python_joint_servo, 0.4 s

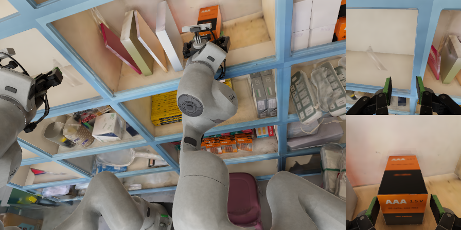R joints -35 -55 60 -145 13 181 36, 518 -51 424, 97 -7 -21, -7 -100 -1, 87. L joints -45 -78 0 -131 52 97 -43, 254 343 627, 88 23 -41, 25 -97 0, 46. Camera -158 -197 1006, 51 34 -79, 10 -94 -33
right.servo_j([-0.614, -0.965, 1.047, -2.537, 0.220, 3.157, 0.621])
right.gripper.move(0.087)
left.servo_j([-0.783, -1.363, 0.004, -2.282, 0.910, 1.694, -0.746])
left.gripper.move(0.046)

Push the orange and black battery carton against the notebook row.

right.servo_j([-0.641, -0.965, 1.062, -2.517, 0.213, 3.155, 0.627])
right.gripper.move(0.088)
left.gripper.move(0.045)
